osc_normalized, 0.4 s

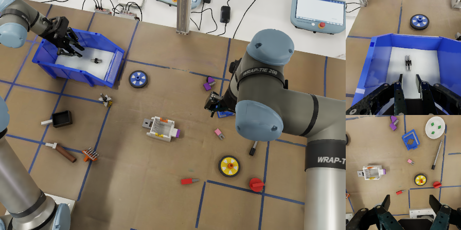R 483 -238 325, -14 1 -99, -7 -100 0, 87. L 731 407 101, 4 -49 -87, -100 -9 0, 32. Camera 256 -122 972, 30 7 -95, 22 -98 0

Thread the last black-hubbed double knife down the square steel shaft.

[0.000, 0.000, 0.000, 0.000, 0.000, 0.000, -0.99, 0.004, -0.010, -0.022, 0.000, 0.000, 0.000, 0.26]
